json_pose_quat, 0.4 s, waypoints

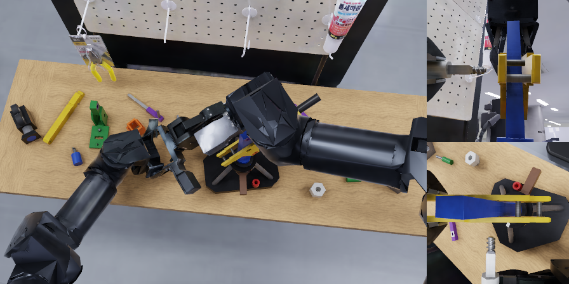R 505 -93 327, 18 -27 -95, 84 55 0, 29. L 547 21 294, 48 -76 44, 24 -37 -90, 20. Camera 136 -7 1164, 36 4 -93, 11 -99 0
{"right": {"position": [0.505, -0.093, 0.327], "rotation": [0.144, 0.469, 0.868, -0.077], "gripper": 0.029}, "left": {"position": [0.547, 0.021, 0.294], "rotation": [0.235, -0.145, 0.509, -0.815], "gripper": 0.020}}

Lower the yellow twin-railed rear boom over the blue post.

{"right": {"position": [0.504, -0.094, 0.327], "rotation": [0.144, 0.471, 0.867, -0.077], "gripper": 0.000}, "left": {"position": [0.536, 0.014, 0.292], "rotation": [0.234, -0.146, 0.508, -0.816], "gripper": 0.000}}
